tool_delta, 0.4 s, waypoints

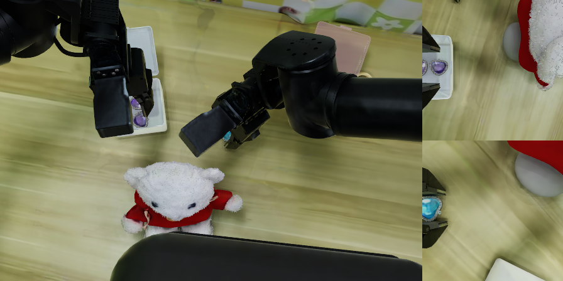R 27 904 155, -23 95 -18, -62 0 79, 32. L -133 812 181, 4 94 -33, -99 0 -12, 38. Camera 920, 0 99 15, 100 0 0

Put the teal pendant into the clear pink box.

R501500440500500499490 L500500500500500500501
